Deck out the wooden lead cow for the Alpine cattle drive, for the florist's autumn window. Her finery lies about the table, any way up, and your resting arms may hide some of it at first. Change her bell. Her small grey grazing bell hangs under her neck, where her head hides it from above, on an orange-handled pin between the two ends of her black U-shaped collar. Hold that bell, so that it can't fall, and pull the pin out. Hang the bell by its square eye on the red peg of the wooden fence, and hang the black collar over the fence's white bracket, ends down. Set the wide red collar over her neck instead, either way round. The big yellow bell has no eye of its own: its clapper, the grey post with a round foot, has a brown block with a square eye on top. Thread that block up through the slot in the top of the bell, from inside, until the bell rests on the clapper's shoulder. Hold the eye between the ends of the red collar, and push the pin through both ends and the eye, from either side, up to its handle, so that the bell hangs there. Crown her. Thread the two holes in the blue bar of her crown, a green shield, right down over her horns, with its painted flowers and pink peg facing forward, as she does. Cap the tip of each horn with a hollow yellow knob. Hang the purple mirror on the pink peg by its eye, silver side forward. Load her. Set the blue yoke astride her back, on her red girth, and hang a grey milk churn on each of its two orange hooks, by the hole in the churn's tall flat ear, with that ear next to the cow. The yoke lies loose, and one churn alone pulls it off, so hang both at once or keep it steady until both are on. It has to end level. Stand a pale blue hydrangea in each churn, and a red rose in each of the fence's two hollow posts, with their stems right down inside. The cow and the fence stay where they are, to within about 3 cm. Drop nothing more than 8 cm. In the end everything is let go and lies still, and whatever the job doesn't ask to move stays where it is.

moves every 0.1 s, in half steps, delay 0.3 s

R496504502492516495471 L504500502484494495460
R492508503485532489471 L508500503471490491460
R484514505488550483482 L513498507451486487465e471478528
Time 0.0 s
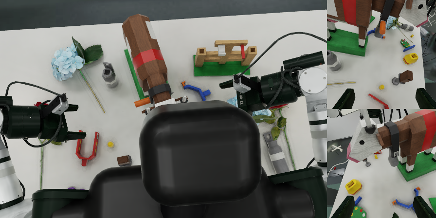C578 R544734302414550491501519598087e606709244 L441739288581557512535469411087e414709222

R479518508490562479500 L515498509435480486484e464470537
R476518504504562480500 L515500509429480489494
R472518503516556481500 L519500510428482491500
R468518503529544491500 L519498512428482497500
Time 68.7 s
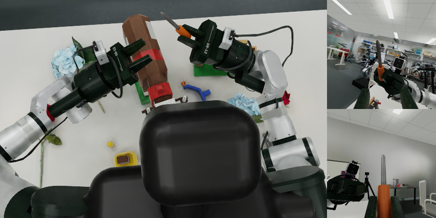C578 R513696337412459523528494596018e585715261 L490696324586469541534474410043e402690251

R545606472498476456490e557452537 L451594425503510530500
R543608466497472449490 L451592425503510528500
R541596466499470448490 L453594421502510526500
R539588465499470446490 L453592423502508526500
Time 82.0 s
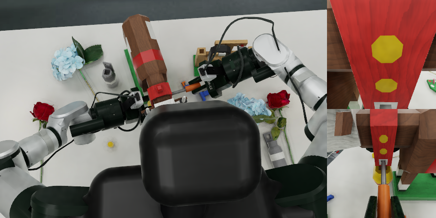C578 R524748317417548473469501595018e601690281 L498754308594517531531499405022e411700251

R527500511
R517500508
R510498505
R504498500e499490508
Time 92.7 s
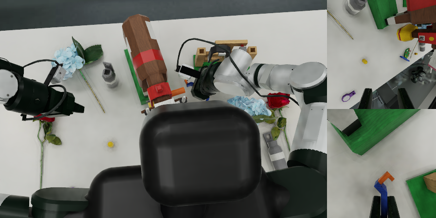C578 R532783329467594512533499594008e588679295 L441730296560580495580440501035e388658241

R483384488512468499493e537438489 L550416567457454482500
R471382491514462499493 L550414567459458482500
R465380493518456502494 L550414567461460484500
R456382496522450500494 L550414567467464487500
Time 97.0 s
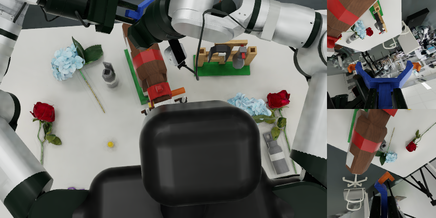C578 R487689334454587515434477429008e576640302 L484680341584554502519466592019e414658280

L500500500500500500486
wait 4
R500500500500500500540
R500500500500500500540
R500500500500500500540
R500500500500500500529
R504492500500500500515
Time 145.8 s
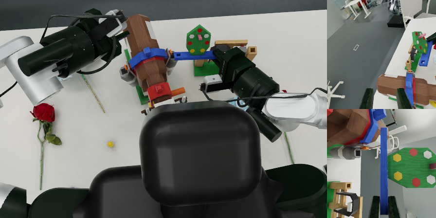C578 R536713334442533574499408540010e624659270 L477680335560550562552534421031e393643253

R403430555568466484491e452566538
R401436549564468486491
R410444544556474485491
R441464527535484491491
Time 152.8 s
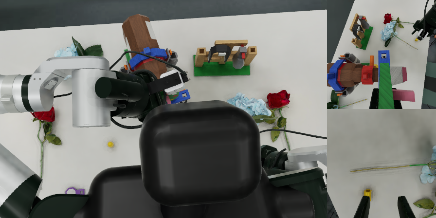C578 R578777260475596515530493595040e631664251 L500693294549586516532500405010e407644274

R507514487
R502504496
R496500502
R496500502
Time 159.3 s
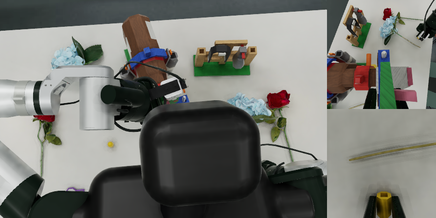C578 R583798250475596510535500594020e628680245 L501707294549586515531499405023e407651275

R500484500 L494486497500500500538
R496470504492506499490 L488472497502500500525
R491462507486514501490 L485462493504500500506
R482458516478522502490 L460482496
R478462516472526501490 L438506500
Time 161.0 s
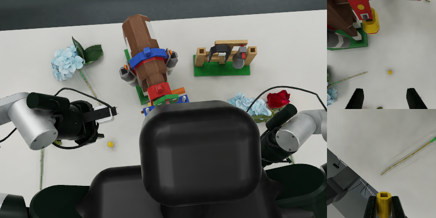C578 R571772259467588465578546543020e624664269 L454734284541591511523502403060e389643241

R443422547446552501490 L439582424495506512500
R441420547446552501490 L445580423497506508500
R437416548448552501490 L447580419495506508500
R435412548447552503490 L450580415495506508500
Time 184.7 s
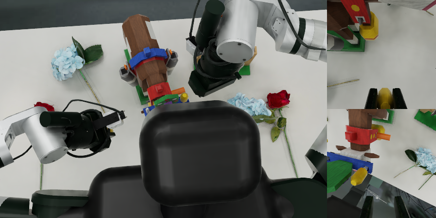C578 R531703301486597480586522547029e600640292 L464737283548586516534499406020e388660237

R589586490514492523500 L572398525504522498490e533540581
R589586488512494521500 L576404523502520500490e547540597
R585582490510496519500 L573422515502518498490
R583578492507498515500 L561438510504514498490
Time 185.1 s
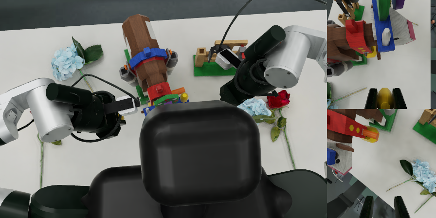C578 R550721300465593492574533559029e621643273 L477713289549587508517499402020e392660251

R579574493505500511500 L546466504502510500490
R577574495503500508500 L538482503502510500490
R559554495 L520502500
R538536497 L506512501
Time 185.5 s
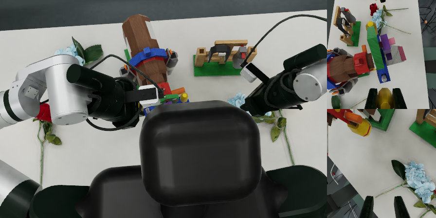C578 R564735299454589497567537565029e627642263 L489702290551586504508500400020e399664265

R514516499 L500510500
R506506499 L500504498
hold
hold
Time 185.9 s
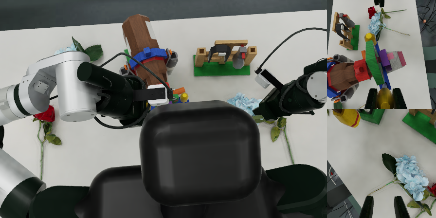C578 R574744299452588498566538565029e628645262 L492702291550586503505501400020e403665269

L502502500
L502502500498498500490
L502504500
L500506500
L500510500
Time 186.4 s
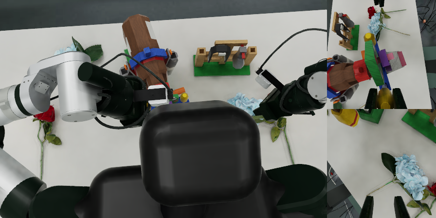C578 R574745299452588498566538565029e628645262 L493702291551586503505500400020e403666269

L500512500
L500514500
L502514500
L502514500
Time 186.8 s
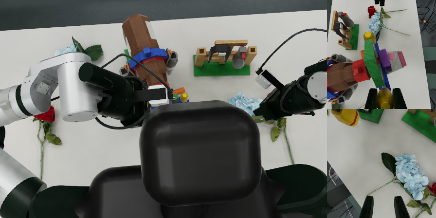C578 R574745299452588498566538565029e628645262 L493703291551586503506500400020e403666269

L500514500
L500516498
L500518500
L502514498
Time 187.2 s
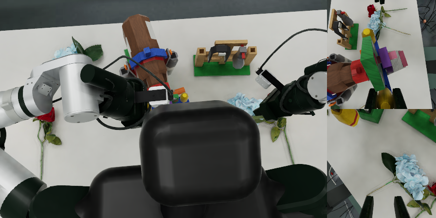C578 R574745299452588498566538565029e628645262 L493706291551586503506500400020e403668268

L500508500
hold
hold
hold
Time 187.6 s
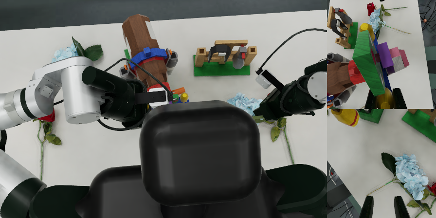C578 R574745299452588498566538565029e628645262 L493709291550586503506500400020e403669268

hold
L500500500500500500514
L500500500500500500514
L500500500500500500512
hold
L496492500
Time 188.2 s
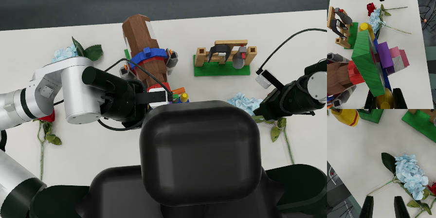C578 R574745299452588498566538565029e628645262 L493709291551586503506500400026e403669267

L492486499
L482470500
L476458500
L457488492502498500500
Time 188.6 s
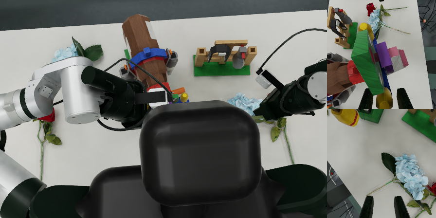C578 R574745299452588498566538565029e628645262 L492708291551586502506499400033e402668267

L439524482502496502500
L425558469495486506500
L419570466493480505500
L413578464491472507500
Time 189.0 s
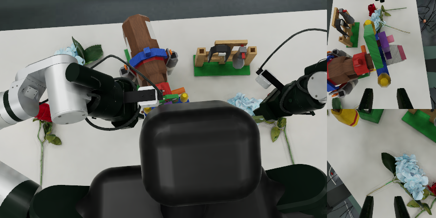C578 R574745299452588498566538565029e628645262 L484706289550586504507500400033e396662258

L411578464489464509500e474448413
L409582460487456513500e484440430
L407584459485450513500
L406584455483446514500
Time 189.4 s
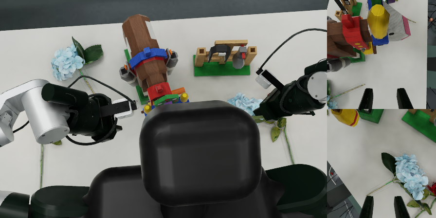C578 R574745299452588498566538565029e628645262 L469719284547588508524497403033e389655243

L404586455483442514500
L404586457483440514500
L404586457483440514500
L407584459485440515500
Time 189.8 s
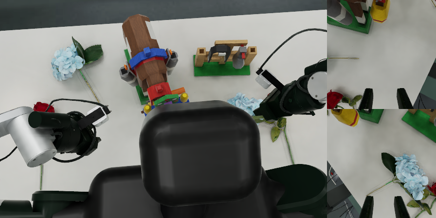C578 R574745299452588498566538565029e628645262 L450736277534593515559491420033e387645233

L409584460485442515500
L407584461485446513500
L407584461485448513500
L407584461487454511500e502562456
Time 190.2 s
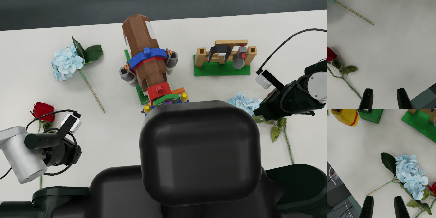C578 R574745299452588498566538565029e628645262 L430753270517597516589492454033e387648229

L409582464491460509500e506564456
L407582463493468507500
L409582466495478506500
L436558476498488502500
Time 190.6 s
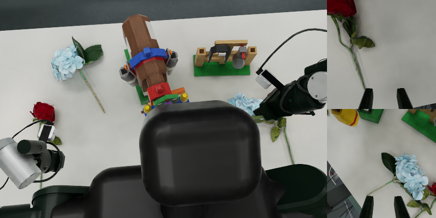C578 R574745299452588498566538565029e628645262 L411770262504599510599497489033e387659222

L463534489
L484514501
L496504502
L501500506
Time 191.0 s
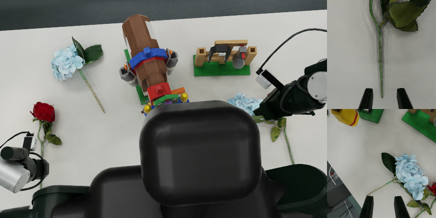C578 R574745299452588498566538565029e628645262 L395784255500600507600500502033e388668218

L502500504
L502500504
L502500504
hold
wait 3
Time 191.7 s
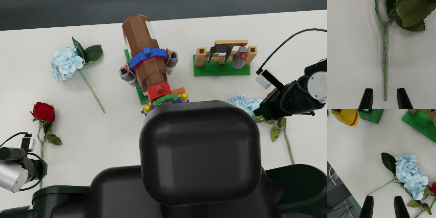C578 R574745299452588498566538565029e628645262 L394786255500600508600499502033e388669218

L500512502498500500492
L502524502498500502492
L504538502498498500495
L502546502
L500540504
L502530502
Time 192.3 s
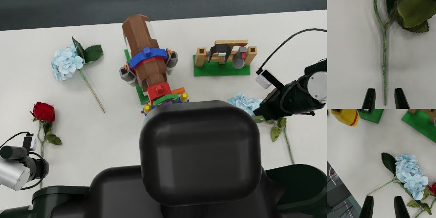C578 R574745299452588498566538565029e628645262 L394790256500600507600500502025e390674218

L500518502
L500510500
hold
hold
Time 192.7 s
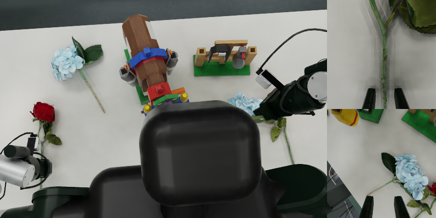C578 R574745299452588498566538565029e628645262 L394796256500600506600499503025e391680219

hold
hold
L500500500500500500476
L500500500500500500475
L500500500500500500488
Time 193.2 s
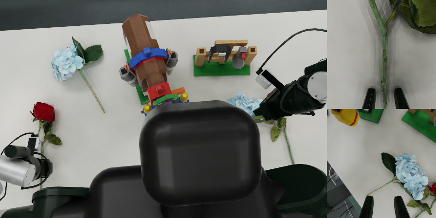C578 R574745299452588498566538565029e628645262 L394797256500600506600499503025e392681219

hold
hold
hold
hold
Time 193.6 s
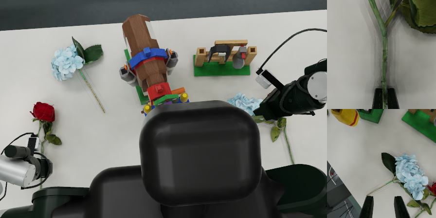C578 R574745299452588498566538565029e628645262 L394797256500600506600499503005e392680219

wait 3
R491488505485510507500 L500492500
R483478510471518513500 L500484500
R470464521456528520500 L511466509
R464456523446536523500 L523454516
R461450529445536525500 L552436541504504500497
R461450529443536527500 L573424555506506501497
R459448530443536527500 L584420566510510497497
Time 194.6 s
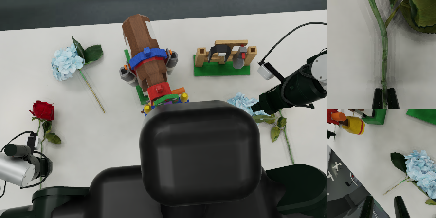C578 R570739300441579484569560540029e626648266 L396792258500600506600499503005e391677219

R457448530443536525500 L582420566510512499497
R457444530443536525500 L582420570514514499497
R455444530443536525500 L584418572518516498497e501504512
R457446530448534523500e496534500 L582418568518518498497e503512512
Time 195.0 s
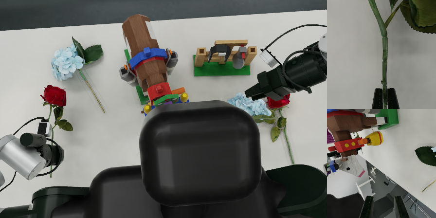C578 R562728306422557474560579491029e623655272 L410778268501599510600499499005e389672221

R459448526452530522500e503532492 L586418568520518496497
R461448527458528522500 L586418570524520496497
R462452525460526518500 L586418570526522496497
R460452524460524516500 L586418570526524496497
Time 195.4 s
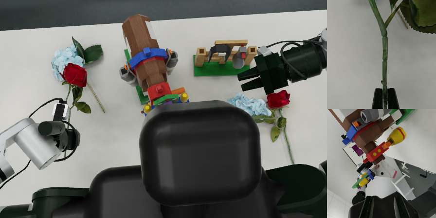C578 R553716312408532478539575446029e621661274 L427761282504598521599499488005e389672225

R460446524462524519500 L586418570528526497497
R451432532460526522500 L586418568532528497497e519538538
R442424537456530522500 L586418566533528495497e522540540
R436414542458528520500 L586416568535530493497
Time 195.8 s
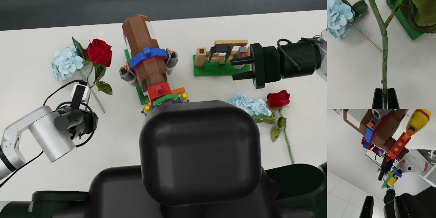C578 R545706318402515490517558420029e622664271 L444745296511592537596500472005e390676232

R434408542462524521500 L586416568537532495497
R432404542472518516500 L586416566539534496497
R432408540479512512500 L586416566541536496497
R449430527491506507500 L584418566543536494497
